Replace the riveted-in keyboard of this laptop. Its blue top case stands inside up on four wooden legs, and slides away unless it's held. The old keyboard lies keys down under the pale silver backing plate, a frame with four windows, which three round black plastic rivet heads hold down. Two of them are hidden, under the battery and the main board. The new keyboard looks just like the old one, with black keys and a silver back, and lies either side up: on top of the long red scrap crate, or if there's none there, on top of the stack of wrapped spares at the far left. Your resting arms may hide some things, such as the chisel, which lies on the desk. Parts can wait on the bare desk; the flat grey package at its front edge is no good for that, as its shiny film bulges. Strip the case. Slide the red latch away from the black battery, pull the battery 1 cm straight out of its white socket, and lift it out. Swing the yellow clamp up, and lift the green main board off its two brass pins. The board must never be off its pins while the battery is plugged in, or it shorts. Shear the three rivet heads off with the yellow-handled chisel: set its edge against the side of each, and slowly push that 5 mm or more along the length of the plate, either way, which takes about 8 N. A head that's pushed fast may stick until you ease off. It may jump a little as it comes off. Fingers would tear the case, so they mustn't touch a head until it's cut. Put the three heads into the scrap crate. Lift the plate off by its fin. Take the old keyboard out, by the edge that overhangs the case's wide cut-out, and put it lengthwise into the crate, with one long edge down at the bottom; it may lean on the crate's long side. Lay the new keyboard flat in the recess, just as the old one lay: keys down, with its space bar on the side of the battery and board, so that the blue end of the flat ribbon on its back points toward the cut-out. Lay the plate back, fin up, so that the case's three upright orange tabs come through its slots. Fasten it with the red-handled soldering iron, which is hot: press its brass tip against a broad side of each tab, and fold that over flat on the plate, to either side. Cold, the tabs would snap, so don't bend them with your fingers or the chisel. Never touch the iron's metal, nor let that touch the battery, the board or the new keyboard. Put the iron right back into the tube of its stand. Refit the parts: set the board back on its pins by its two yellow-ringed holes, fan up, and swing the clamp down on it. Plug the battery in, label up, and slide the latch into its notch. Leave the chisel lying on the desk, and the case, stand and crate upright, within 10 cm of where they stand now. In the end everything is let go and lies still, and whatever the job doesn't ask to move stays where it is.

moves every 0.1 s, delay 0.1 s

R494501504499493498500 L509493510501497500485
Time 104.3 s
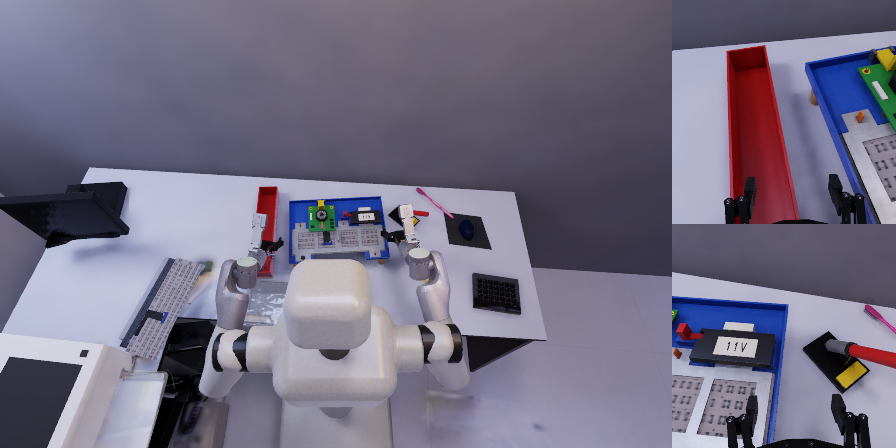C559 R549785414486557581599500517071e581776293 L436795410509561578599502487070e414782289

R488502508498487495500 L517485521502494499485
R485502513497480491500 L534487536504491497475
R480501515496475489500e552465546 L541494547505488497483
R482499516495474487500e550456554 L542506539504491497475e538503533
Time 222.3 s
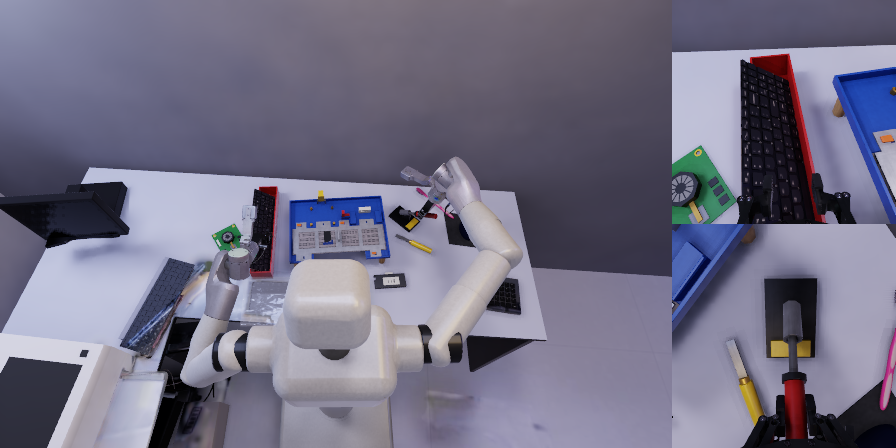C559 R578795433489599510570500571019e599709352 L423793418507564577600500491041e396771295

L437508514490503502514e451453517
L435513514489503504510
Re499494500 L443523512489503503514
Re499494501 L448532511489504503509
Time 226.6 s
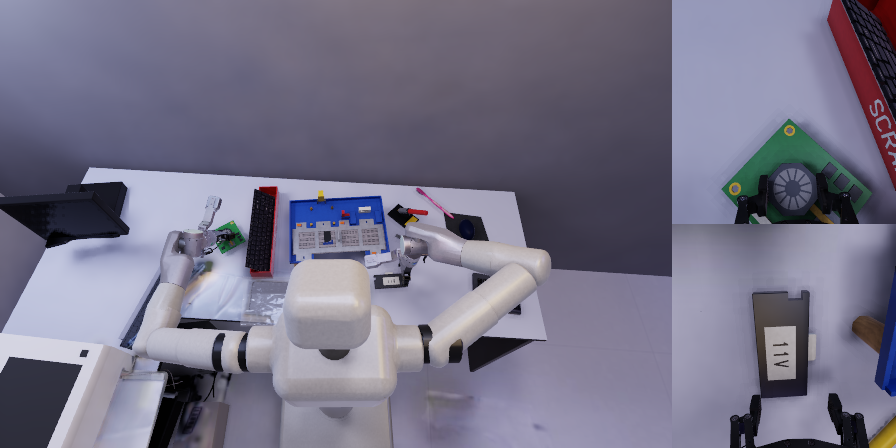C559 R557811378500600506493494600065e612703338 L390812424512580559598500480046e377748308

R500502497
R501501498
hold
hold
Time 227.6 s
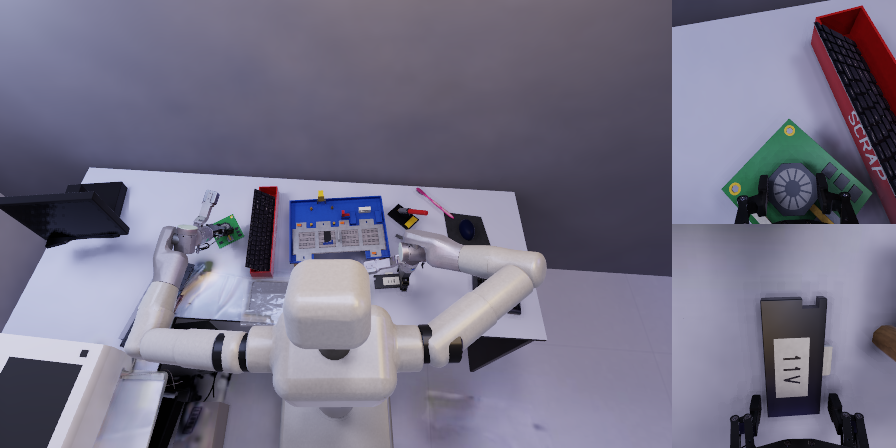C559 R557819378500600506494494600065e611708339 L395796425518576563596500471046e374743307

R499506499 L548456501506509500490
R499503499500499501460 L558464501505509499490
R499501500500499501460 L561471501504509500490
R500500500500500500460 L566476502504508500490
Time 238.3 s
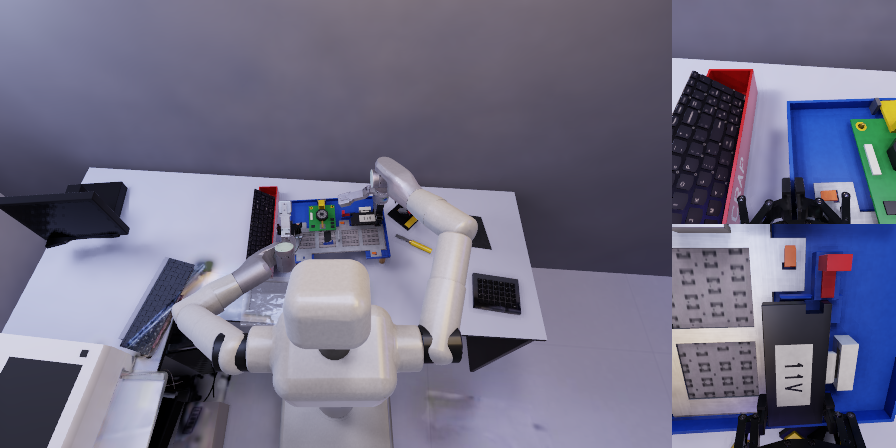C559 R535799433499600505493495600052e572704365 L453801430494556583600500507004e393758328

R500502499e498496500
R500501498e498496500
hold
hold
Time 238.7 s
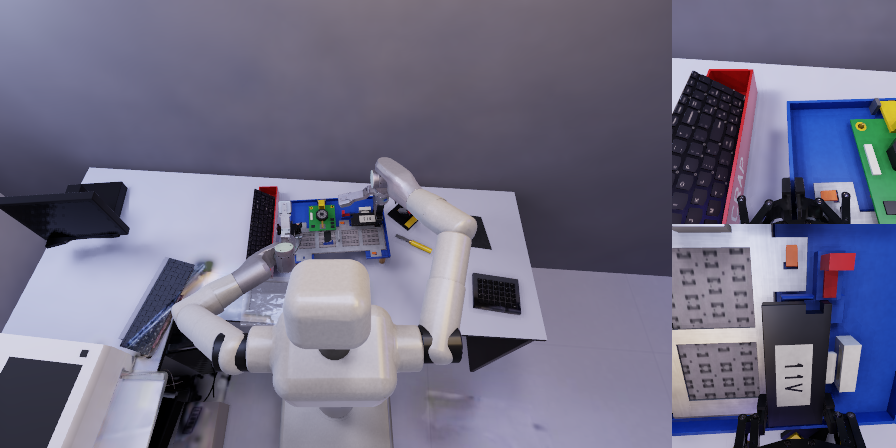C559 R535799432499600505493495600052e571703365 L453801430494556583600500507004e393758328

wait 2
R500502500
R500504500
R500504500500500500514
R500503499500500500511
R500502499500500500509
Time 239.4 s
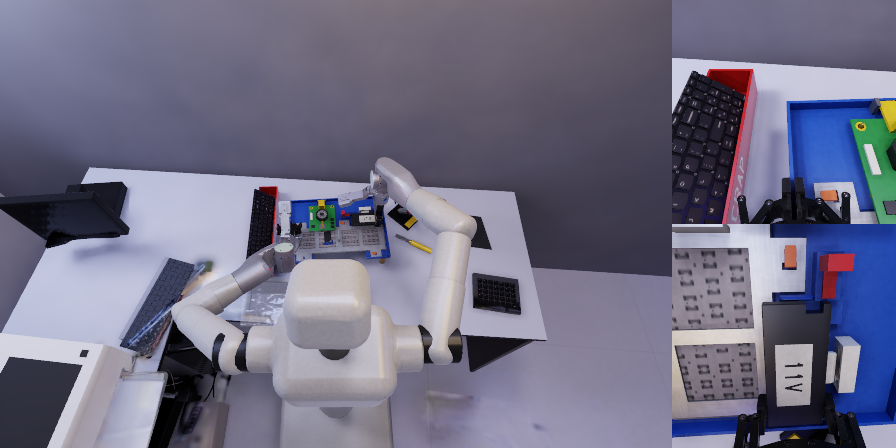C559 R535799433499600505493495600061e571703365 L453801430494556583600500507004e393758328

R500502499
hold
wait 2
R498498499506501500500
R496495499512501500500
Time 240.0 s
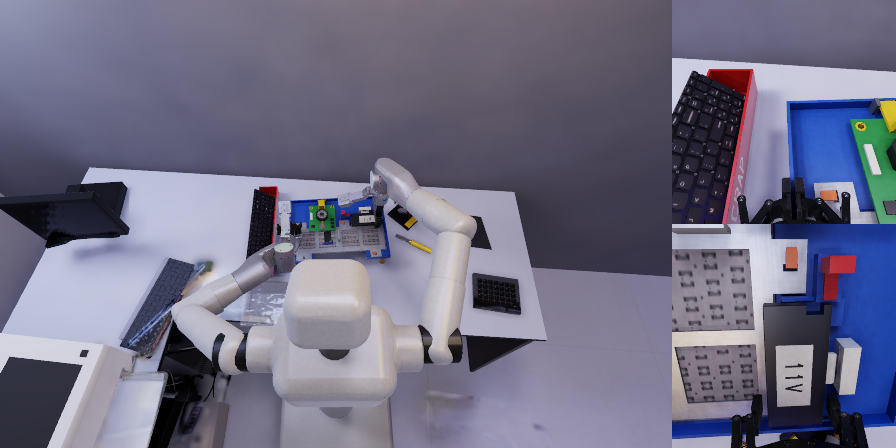C559 R534800433499600509494491599062e574703365 L453801430494556583600500507004e393758328

R494492496514499501500
R494491497514499501500
R482494496508500500500
R470497496
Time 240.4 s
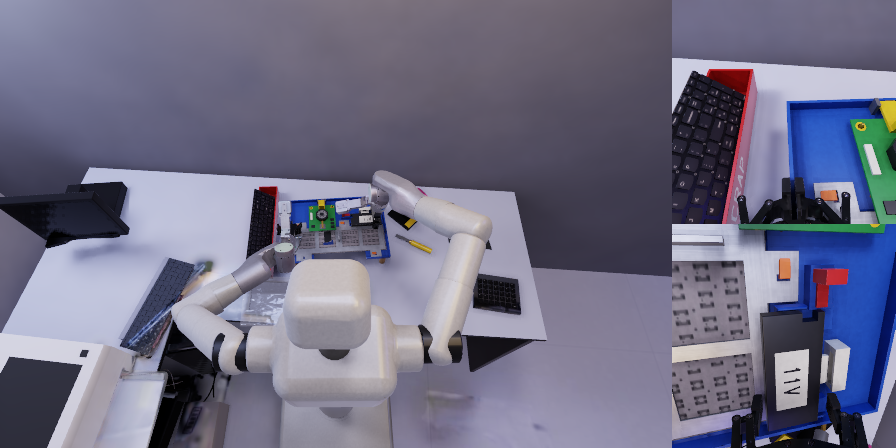C559 R532797432499597526495474596062e579700362 L453801430494556583600500507004e393758328

R475499501
R490501504
R499501507
R499501507
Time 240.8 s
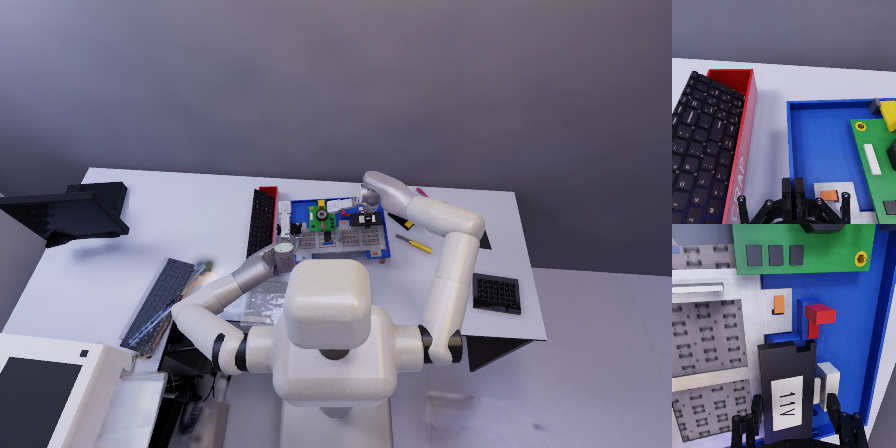C559 R525797434499596526494473596062e576701364 L453801430494556583600500507004e393758328

R499501507
R499501507
R499502504
R499502501
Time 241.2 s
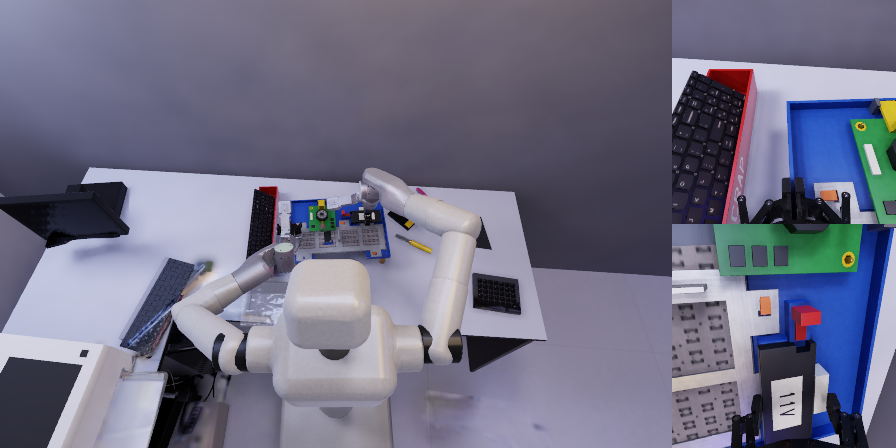C559 R525797436499597526494474596062e574701364 L453801430494556583600500507004e393758328

R500500498
R500498496
R501498497
R501498500
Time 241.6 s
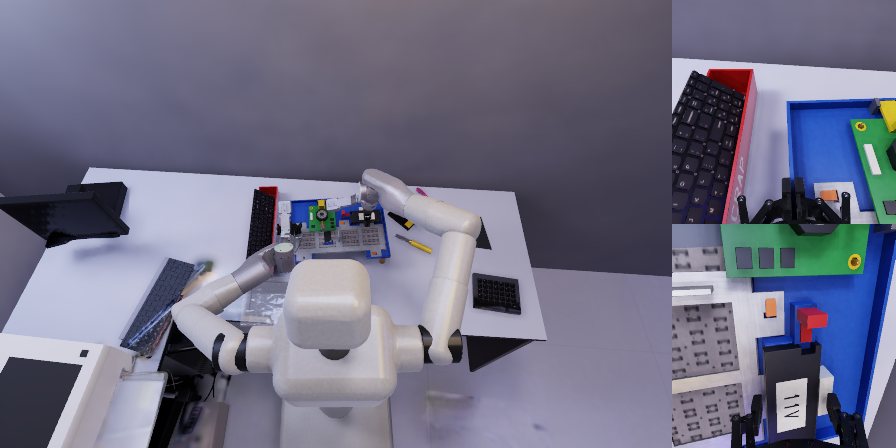C559 R525797435499597526494474596062e574701364 L453801430494556583600500507004e393758328

hold
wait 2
R500492500
R500485500
R488483501498499504500
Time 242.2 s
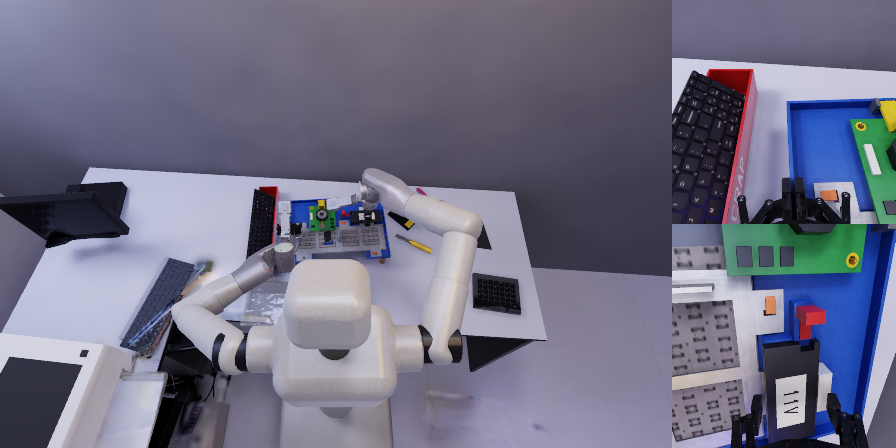C559 R525794435499597526494474596062e574700364 L453801430494556583600500507004e393758328

R476485502496499507500
R463479503494499509479
R455472503492499511479
R450486505492499512465
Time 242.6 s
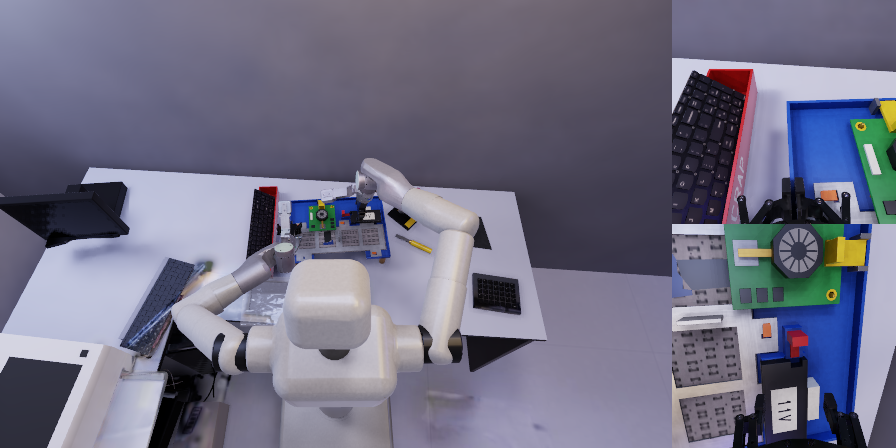C559 R513786435487598517496483598045e569700365 L453801430494556583600500507004e393758328

R451504506493499512476
R464522499494498509464
R477527498496499505476
R490524498497500502488
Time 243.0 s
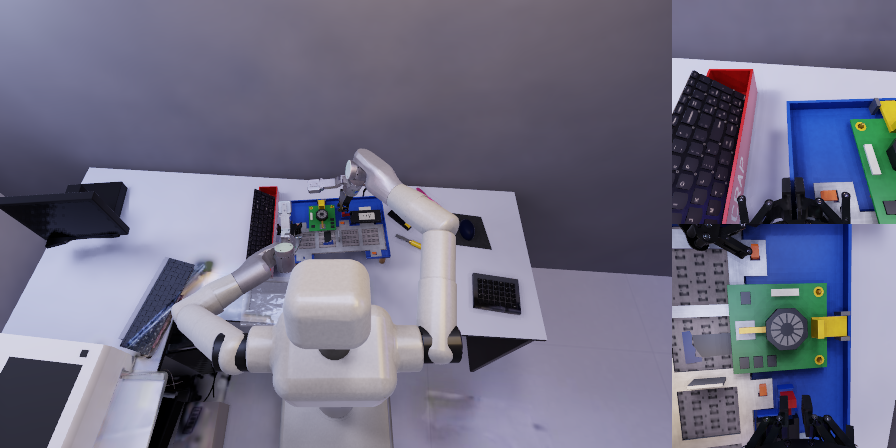C559 R499790437474596510496489599000e560705368 L453801430494556583600500507004e393758328

R494520497
R498517498e500514500
R500516498e501514500
R502510497
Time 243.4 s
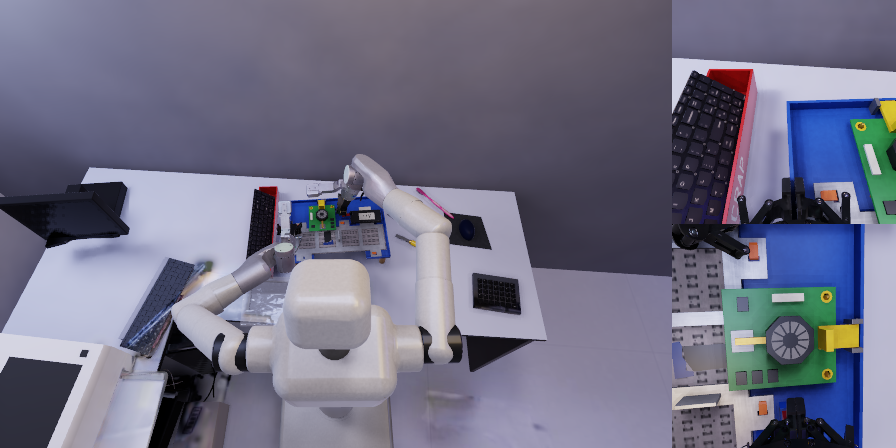C559 R498796437474596509496489599000e558710368 L453801430494556583600500507004e393758328

R506505498
R507501500
R507501500
R508501500
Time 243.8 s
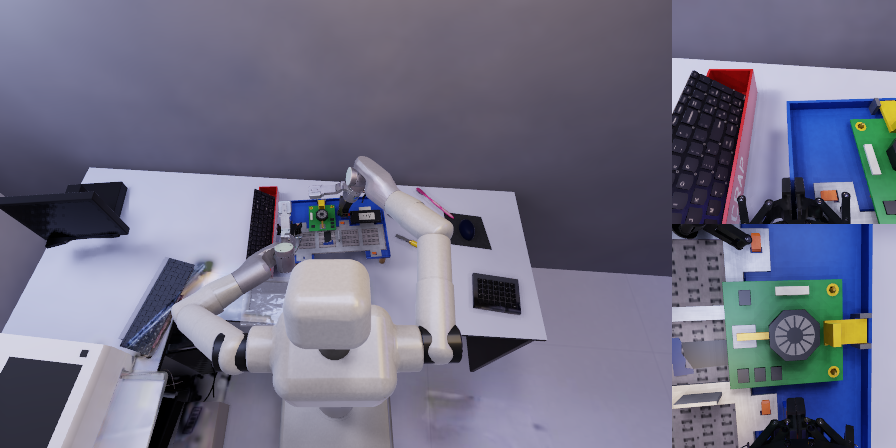C559 R500797436474596508496490599000e560712368 L453801430494556583600500507004e393758328

R509501501
R506500501
R503500500
R496499500 L500499500500500500519
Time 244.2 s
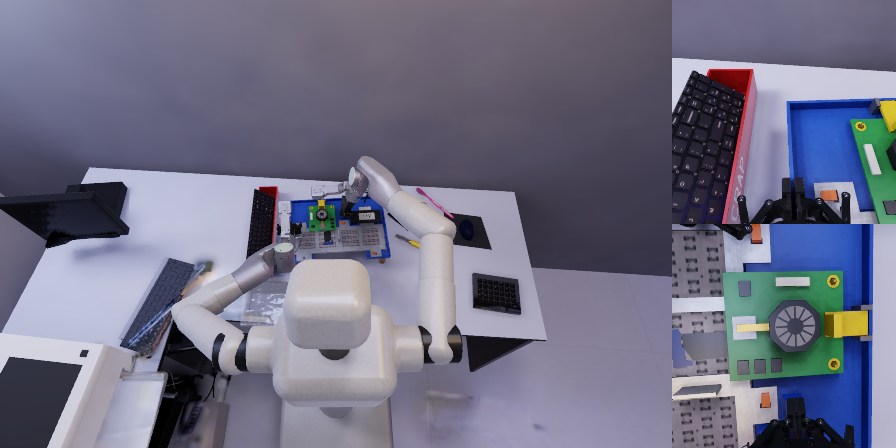C559 R502797436473596508496490599000e561711368 L453801430494556583600500507004e393758328

R489498500 L500498500500500500519
R490487499500500500514 L500495502500500500518e502504498
R494478498500499500512 L499492504501500500507e502504498
R513469494501500500540 L499482504
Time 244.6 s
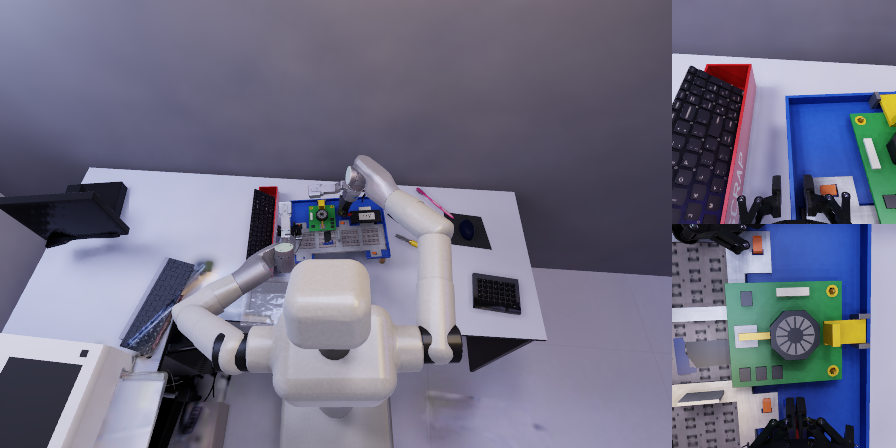C559 R499793436474596508496490599010e562709367 L453802429495558582600500506023e393758328

R528466488501500500535 L499471504
R533472488500500501540 L492461498503499500521
R529480489500500501532 L484458492503499500521
R516491493500500500521 L482466490503499500540
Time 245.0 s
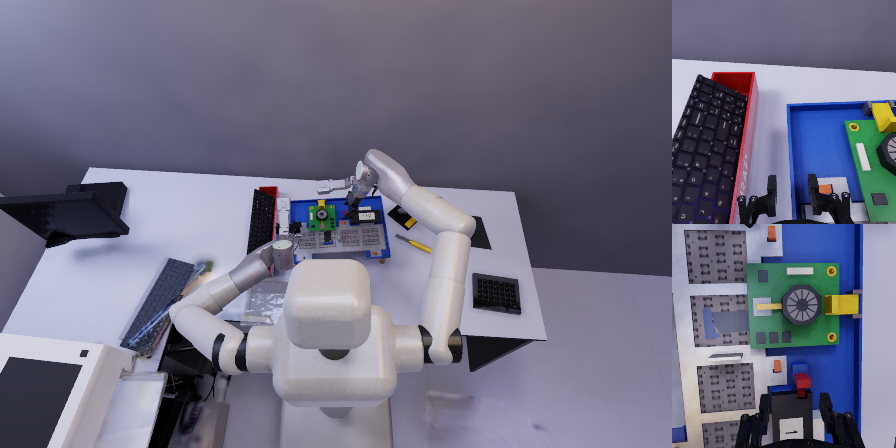C559 R510783431473596509496490599061e572702365 L451792425495558581600500506041e391756327

R506497497500501500509 L483474492503499500529
L490485496502500500518
L495490502
L498493504e502504498
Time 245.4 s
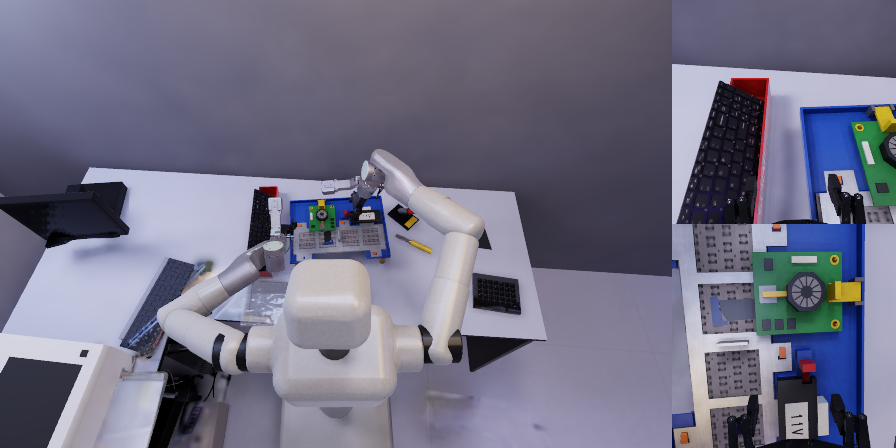C559 R511782431474596509496490599069e575701364 L447787423495557582600500506069e386753324

L498493504e502504499
L499493504
L499493504
L499493504
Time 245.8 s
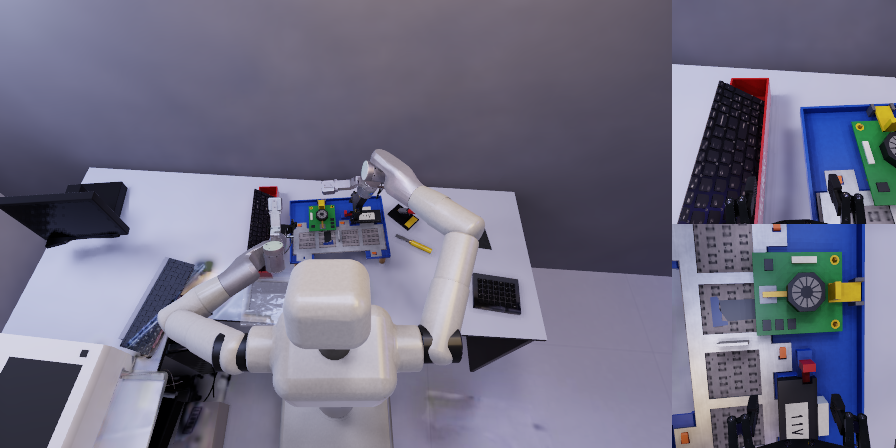C559 R511782431474596509496490599069e576701364 L447788422495558582600500506069e386754323

L498493504
L498493504
L498493504
L498492504
L498492504
L499494503
L499495503
L499495503
L499495503
L499495503
L499495503
L499496502
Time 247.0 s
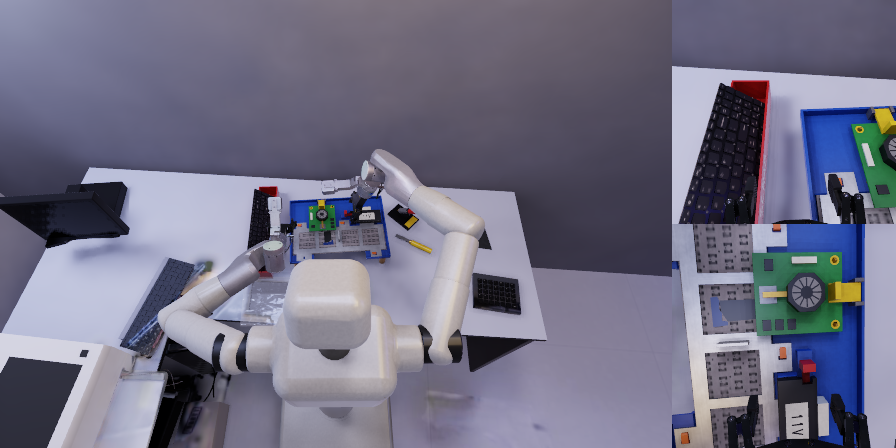C559 R511782431474596509496490599069e576701364 L447786423495557582600500506069e386754323

L499497501
hold
hold
hold
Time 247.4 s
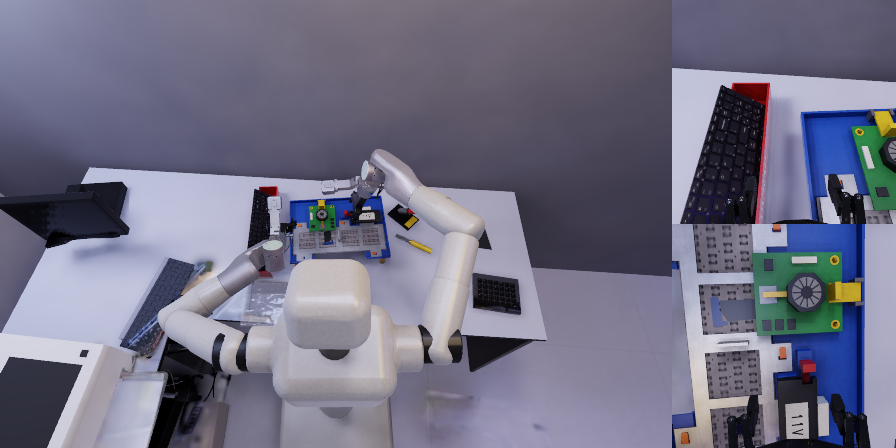C559 R511782431474596509496490599069e576701364 L447786423495556582600500506069e386754323

hold
hold
hold
hold
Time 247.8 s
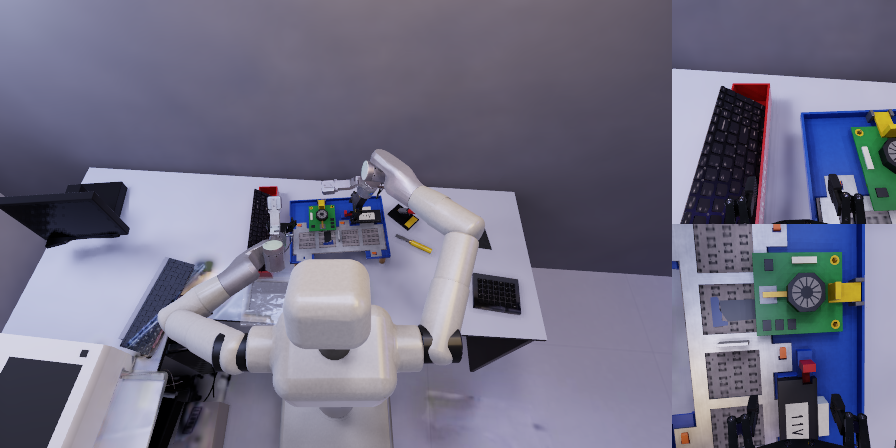C559 R511782431474596509496490599069e576701364 L447786423495556583600500506069e386754323

hold
hold
hold
hold
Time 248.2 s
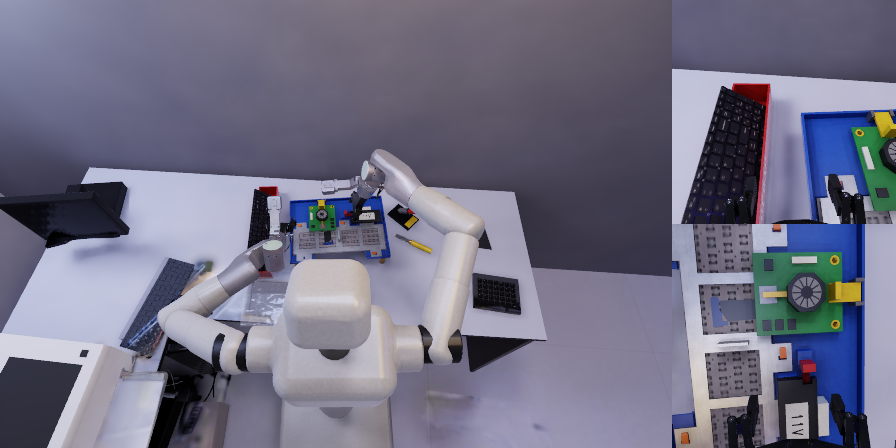C559 R511782431474596509496490599069e576701364 L447786423495556583600500506069e386754323

hold
hold
hold
hold
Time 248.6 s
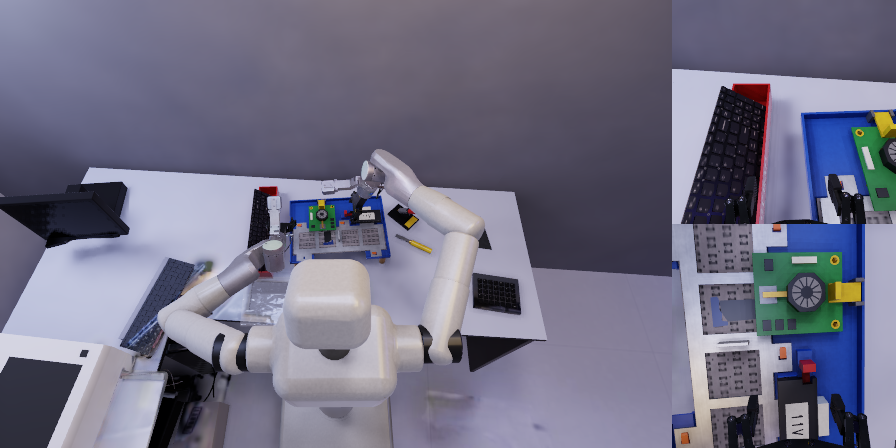C559 R511782431474596509496490599069e576701364 L447786423495556583600500506069e386754323

done
